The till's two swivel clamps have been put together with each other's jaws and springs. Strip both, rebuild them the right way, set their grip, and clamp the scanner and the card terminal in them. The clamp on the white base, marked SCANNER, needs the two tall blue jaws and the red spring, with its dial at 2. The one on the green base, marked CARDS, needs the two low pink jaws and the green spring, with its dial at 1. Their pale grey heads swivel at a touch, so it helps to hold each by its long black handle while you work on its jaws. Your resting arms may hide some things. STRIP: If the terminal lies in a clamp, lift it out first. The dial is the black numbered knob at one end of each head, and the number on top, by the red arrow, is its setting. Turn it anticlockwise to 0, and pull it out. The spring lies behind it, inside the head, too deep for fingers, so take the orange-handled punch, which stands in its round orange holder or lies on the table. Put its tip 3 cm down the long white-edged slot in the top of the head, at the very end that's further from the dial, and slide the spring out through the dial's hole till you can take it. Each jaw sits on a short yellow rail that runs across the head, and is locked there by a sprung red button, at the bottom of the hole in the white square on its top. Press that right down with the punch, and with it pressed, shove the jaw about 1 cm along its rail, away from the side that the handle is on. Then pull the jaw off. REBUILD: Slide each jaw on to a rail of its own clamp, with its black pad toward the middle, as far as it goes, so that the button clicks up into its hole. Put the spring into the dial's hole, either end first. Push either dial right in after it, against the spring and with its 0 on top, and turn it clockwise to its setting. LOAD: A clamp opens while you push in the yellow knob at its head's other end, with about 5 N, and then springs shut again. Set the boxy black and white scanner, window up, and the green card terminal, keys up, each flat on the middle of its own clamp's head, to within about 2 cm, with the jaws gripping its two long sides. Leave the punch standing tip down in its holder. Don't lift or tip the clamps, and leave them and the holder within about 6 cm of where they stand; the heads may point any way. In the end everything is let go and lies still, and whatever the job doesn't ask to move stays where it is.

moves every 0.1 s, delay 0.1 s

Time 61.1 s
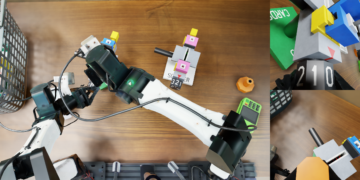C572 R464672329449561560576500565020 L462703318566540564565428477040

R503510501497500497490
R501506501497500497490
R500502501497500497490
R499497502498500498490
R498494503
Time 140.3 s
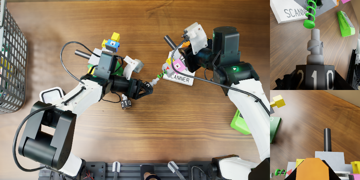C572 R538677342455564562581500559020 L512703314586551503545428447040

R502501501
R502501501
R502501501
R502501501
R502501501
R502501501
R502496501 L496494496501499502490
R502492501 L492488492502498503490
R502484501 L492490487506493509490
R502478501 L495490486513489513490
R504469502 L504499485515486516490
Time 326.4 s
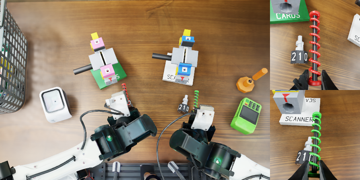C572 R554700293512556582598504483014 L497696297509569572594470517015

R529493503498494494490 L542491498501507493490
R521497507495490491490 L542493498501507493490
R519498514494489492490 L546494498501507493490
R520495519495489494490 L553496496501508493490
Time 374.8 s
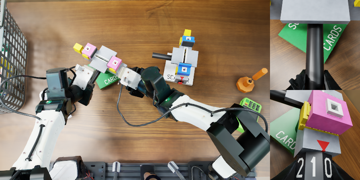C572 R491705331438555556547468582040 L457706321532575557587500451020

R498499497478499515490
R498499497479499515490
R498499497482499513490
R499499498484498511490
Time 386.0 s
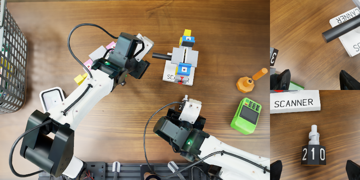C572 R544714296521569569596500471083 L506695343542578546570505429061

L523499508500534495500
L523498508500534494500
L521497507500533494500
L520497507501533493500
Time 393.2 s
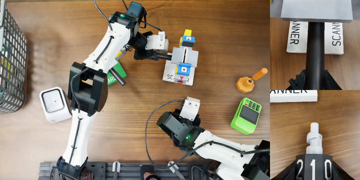C572 R548724299524571566596494472040 L521706349564576489482501402020

R488468510505500505490 L499498494500493500500
R490478509504500504490 L499498490499488500500
R492485507503500503490 L499498487499485501500
R492487506503500503490 L499498488498485502500
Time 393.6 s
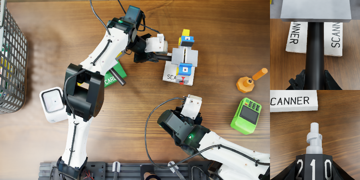C572 R547719300522571567596496472040 L521706346567574498494503400020

R492487507503501503490 L499498489498486502500
R492487507503501503490 L500498490498487502500
R492487507503500503490 L500498489498487502500
R494490505503500503490 L500498490498488502500
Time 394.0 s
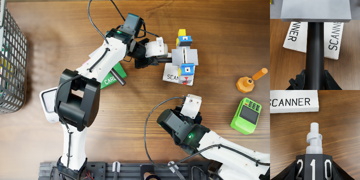C572 R546717301521570568596498472040 L521706343566575505505502400020

R497494503 L500498490498488502500
R499497502 L500498491498488501500
R499498501 L500498493499490501500
L500498495499493501500
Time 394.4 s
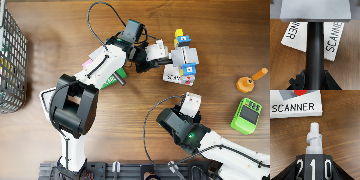C572 R545716301520570569596499472040 L521706341566575510513502401020

L500498498499495501500
L500498499500497501500
L500498499500497501500
L500498499500497501500
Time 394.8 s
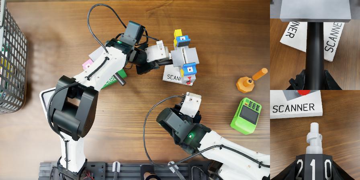C572 R545716301520569569596500472040 L521706340565575510515501401020

L499498500
L499498501
L499498501
L499498501
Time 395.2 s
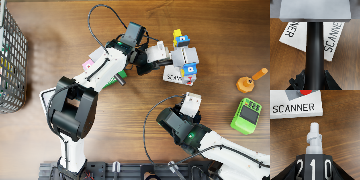C572 R545716301520569569596500472040 L521706340564576511516501401020

L499498502
L499498502
L499498502
R502498500500498495490 L500498502
R503496499500496491490 L499498502
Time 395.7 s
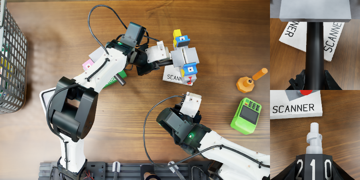C572 R546715301521569569596499472040 L521706340564576511517501401020

R505493500500493486490 L500498502
R505491500499489481490 L500498502
R506489500499487478490 L500498501
R506488500499486476490 L500498501
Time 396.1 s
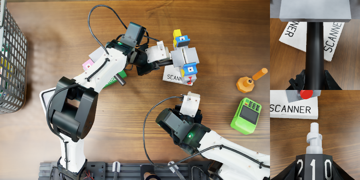C572 R548713301527566570596482480040 L521706340564576511517501401020

R506487500500486476490 L500498501
R506487500500486476490 L500498501
R506487500500486475490 L500498501
R506487500499486475490 L500498501
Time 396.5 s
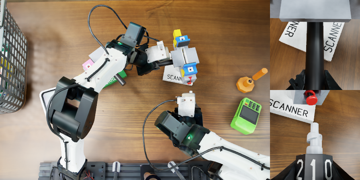C572 R551710300532560573591460493040 L521706340564576511517501401020

R506487500499486475490 L500498501
R506486500499486475490 L500498501
R505488502499487477490
R505491504499488478490
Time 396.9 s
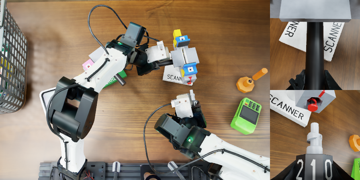C572 R553706301535554577580440505040 L521706340564576511517501401020

R504495505499491483490
R503500506499494489490 L500498501
R504504506499497492490
R505506506498498493490
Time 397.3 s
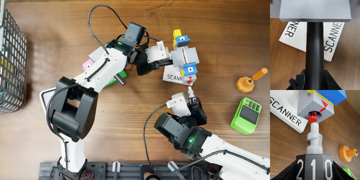C572 R551703304534549580573432510040 L521706340564576511517501401020

R506508505497499494490
R506510502497499494490
R505511499496499495490
R505511497497499496490
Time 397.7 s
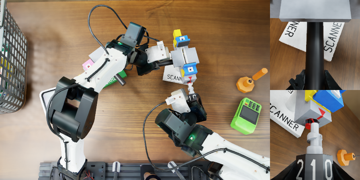C572 R552702306535548581571431510040 L521706340564576511517501401020

R505511497497500497490
R505511497497500497490
R505511497497500497490
R504510497497500498490
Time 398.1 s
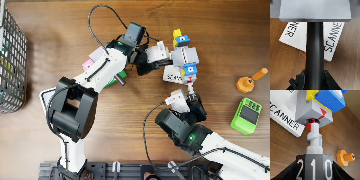C572 R552703306536548580570429511040 L521706340564576511517501401020

R503507497
R501504498
R501503499
R500502499
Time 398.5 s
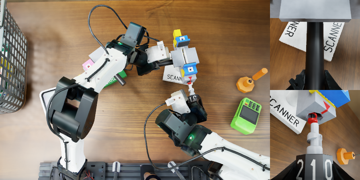C572 R553705305536549579569429512040 L521706340564576511517501401020

hold
hold
hold
R500500503
R500501505501500500490
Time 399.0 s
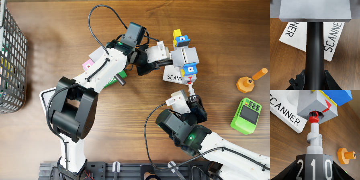C572 R553705305536549579570429512040 L521706340564576512517501401020

R500501507
R501501507501500499490
R502501505
R502501502
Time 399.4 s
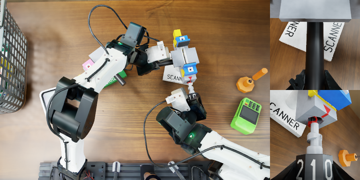C572 R553705307536548580571430510040 L521706340564576512517501401020

hold
hold
hold
R499500504
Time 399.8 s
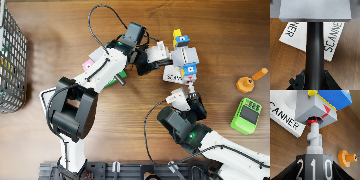C572 R553705308536548580570430510040 L521706340564576512517501401020

R499499508
R498499510
R497498511
R496498508
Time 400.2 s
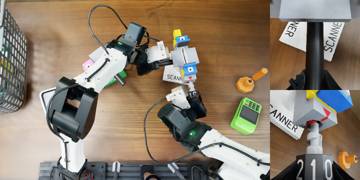C572 R554706310537548580570429510040 L521706340564576512517501401020

R495496509
R495495511
R495495509
R495495510
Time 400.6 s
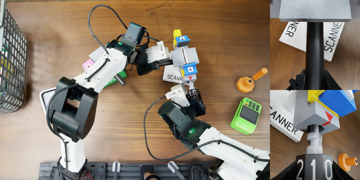C572 R553706312537548580569429511040 L521706340564576512517501401020

R495495511
R495495510
R495495508
R495495508
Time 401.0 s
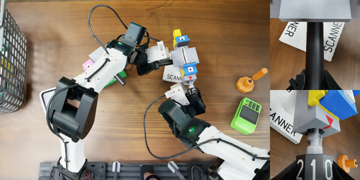C572 R553706312537548580569428511040 L521706340564576512517501401020

R495495507
R495495507
R495495507
R495495507
R495495507
R495495507
R495495507
R495495507
R495495507
R495495506
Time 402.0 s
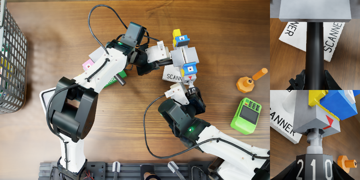C572 R553706313537548580568428511040 L521706340563576512518501402020

R495495506
R495495505
R496496504 L502500498
R496496503 L502500498
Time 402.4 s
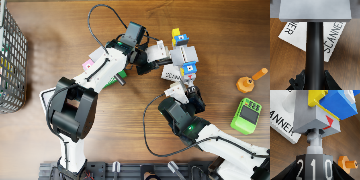C572 R553706314537548579569428512040 L521706340563577513519501402020

R496496503 L501500498
R497496502 L501500498
R497496502 L502500498
R497496502 L502500498
R497496502 L502500498
R497496502 L502500498
R497496502 L502500498
R497496502 L501500498
R497496502 L501500498
R497496502 L501500498
R497496499501499501490 L502500498
R498496497501498502490 L501500498
R498496496502497502490 L501500498
R499496495502497502490 L501500498
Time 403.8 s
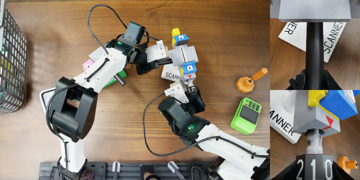C572 R552706314536549580570430512040 L521706341563576513518502402020

R502498496 L501501498
R505499497 L501501498
R505500497 L501501498
R503500496 L501501498
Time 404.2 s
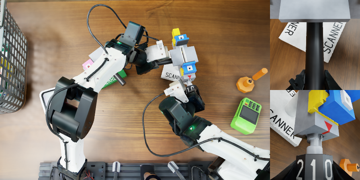C572 R552705314534549580570430513040 L521706341564576513517502401020

R503500496 L501501498
R504500496 L501501498
R504500496 L501501498
R503500496 L501501498
R504500496 L501501498
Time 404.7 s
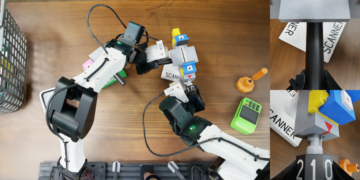C572 R552705314533549580570430513040 L521706341564576513517502401020

R504500496 L501501498
R504500497
R504500497
R504500498
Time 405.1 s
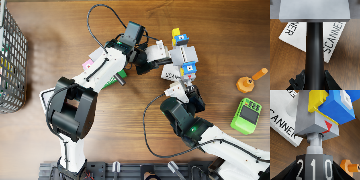C572 R551705314532549581571431514040 L521706341564576513517502401020

R504500498500502498490
R504500499
R504500499
R503500499
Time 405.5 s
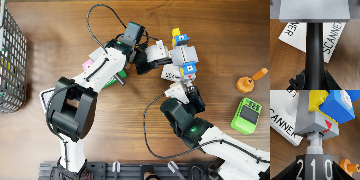C572 R552705314533549581571430514040 L521706341564576512517502401020

R503500500
hold
hold
hold
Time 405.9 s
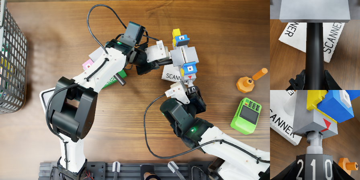C572 R553705313534548581570430512040 L521706340565575511517501401020

L498501502
L498501502
R498500502 L498501502
R497499504 L498501502
R497499505500501500490 L498501502
R496499506 L498501502
R496498505 L499501502
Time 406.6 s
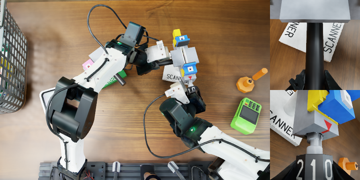C572 R552705314535548580570429512040 L521706340565575511517501401020

R497498504 L499501502
R498498503 L498501502
R498498503 L499501502
R498498503 L499501502
R498498503 L499501502
R498498503 L499501502
